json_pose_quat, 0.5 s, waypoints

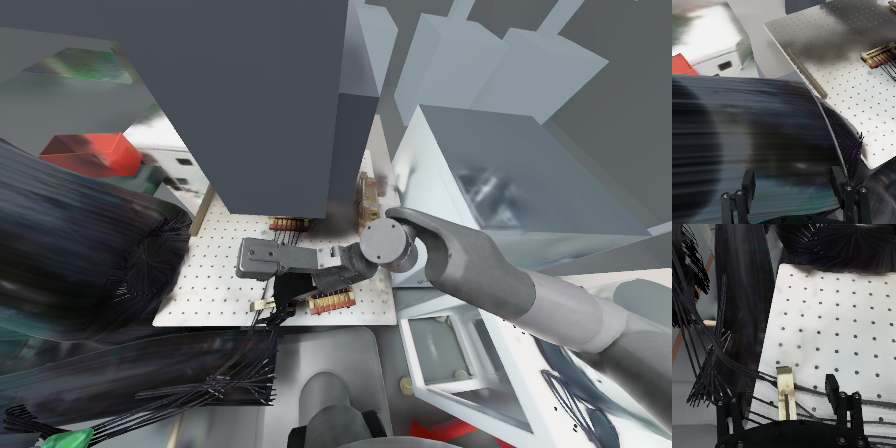R 251 124 61, -8 78 -62, 100 9 -1, 70. L 257 528 231, 71 -39 -58, -49 -87 -1, 70. Camera 175 37 453, 51 -14 -85, -10 -99 11
{"right": {"position": [0.251, 0.124, 0.061], "rotation": [0.326, -0.608, -0.664, -0.289], "gripper": 0.070}, "left": {"position": [0.257, 0.528, 0.231], "rotation": [0.111, 0.860, -0.229, 0.442], "gripper": 0.070}}

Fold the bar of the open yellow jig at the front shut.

{"right": {"position": [0.248, 0.137, 0.045], "rotation": [0.311, -0.599, -0.686, -0.273]}}
